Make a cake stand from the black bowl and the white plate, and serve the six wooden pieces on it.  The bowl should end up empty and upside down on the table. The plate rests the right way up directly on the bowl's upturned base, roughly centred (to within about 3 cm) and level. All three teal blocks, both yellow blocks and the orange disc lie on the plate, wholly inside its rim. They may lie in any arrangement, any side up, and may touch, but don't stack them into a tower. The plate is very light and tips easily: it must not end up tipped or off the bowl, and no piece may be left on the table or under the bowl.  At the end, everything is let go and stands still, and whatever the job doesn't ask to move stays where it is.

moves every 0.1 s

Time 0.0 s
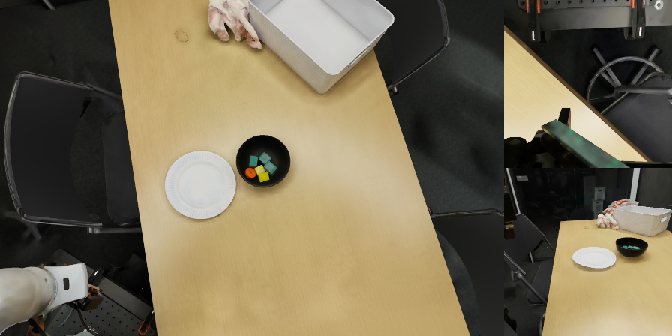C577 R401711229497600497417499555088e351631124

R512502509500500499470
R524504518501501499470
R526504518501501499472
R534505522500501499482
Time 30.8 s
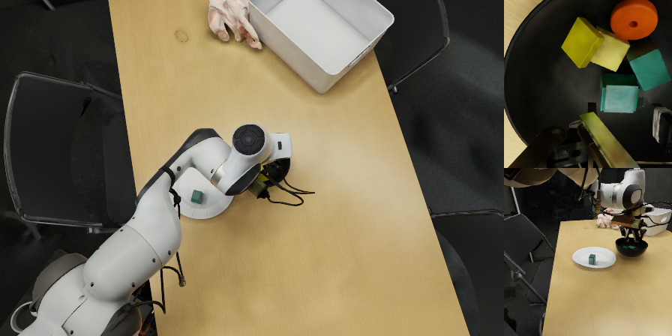C577 R513755319514598515425500566048e425666223

R505503505
R505503505
R505503505
R506502506
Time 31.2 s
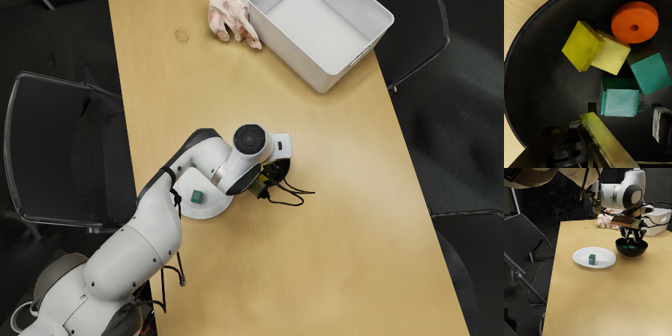C577 R513756319513598514425500566048e425667223

R506500507
R505497507
R503496506
R500495504
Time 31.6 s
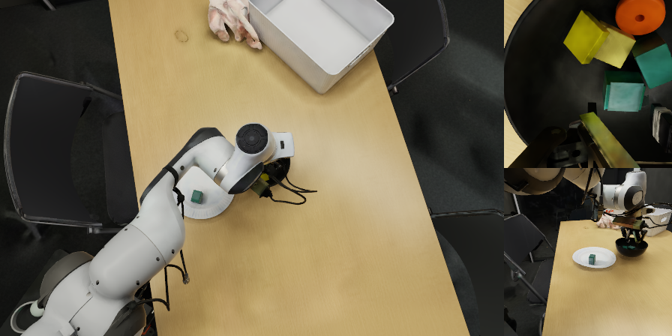C577 R515756320513598515425500566048e426670223

R499497502
R498498500
hold
R498500499
R498500499
R498500499
R499500499
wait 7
R499507499
R499512499
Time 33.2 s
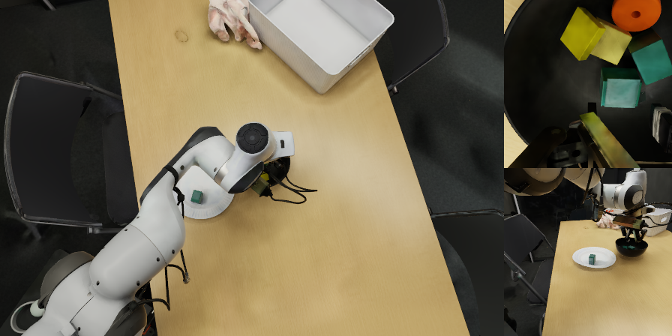C577 R514756320513598515425500566048e426670223

R499515499500501499500
R500513501
R502512502
R503511504
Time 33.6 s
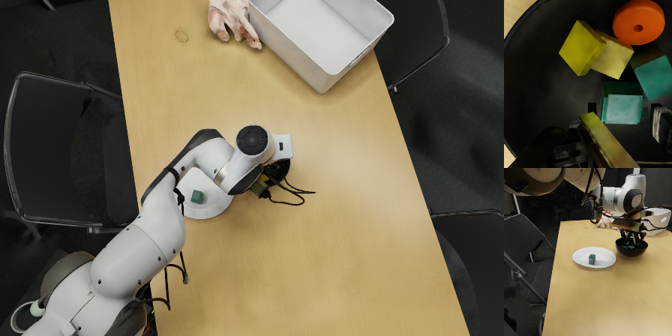C577 R513760319512598514425500566048e426670223

R504511504
R504512505501502498500
R504512505501502498500
R504510505501502498500
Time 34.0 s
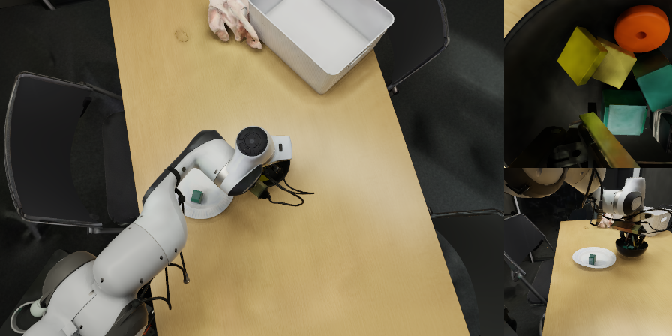C577 R513763319511598514425500566048e426671224

R505507506502502497500
R505504507502502497500
R505502506502502497500
R505502506502502498500
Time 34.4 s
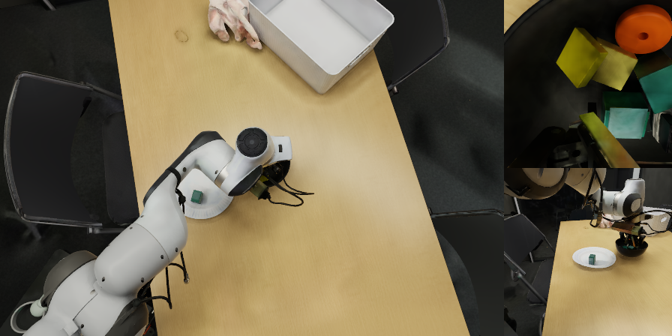C577 R513763319512598514425500566048e427672224

R505502506502502498500
R504502505501502498500
R503502503
R502501502
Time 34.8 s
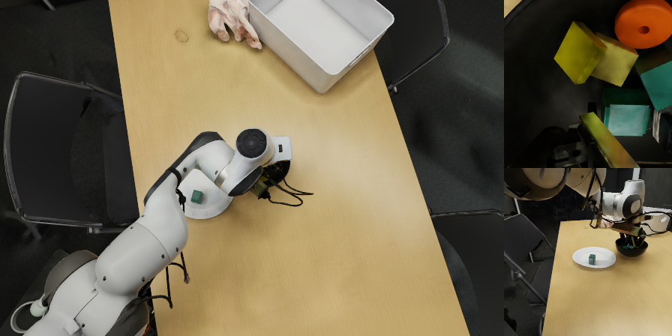C577 R514764320513598516425499567048e427672224

R502500501
R502499501
R502498500
R501499500
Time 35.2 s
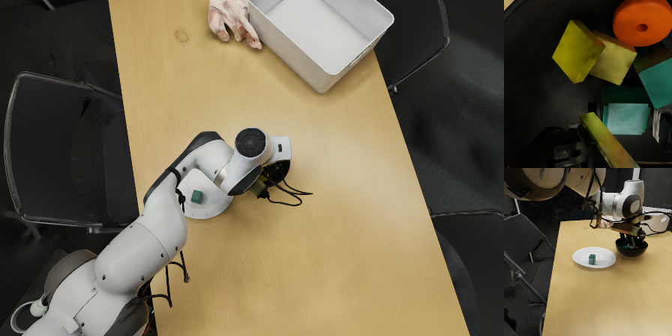C577 R514764321514598515426500567048e426672224

hold
hold
hold
R501500500500500500460
R500499500500500500460
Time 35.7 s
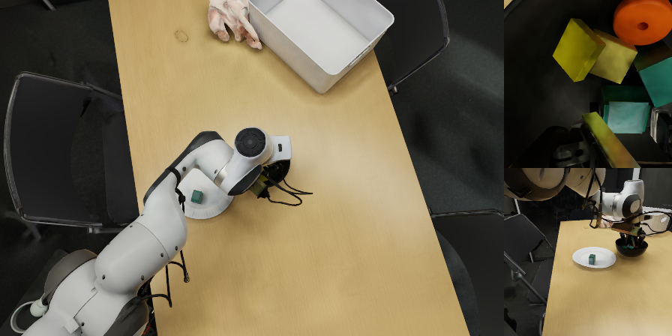C577 R514764321514598515426500567040e426672224

R500499499500500500460
R500499499500500500465
R500499499500500500467
R500499499500500500467
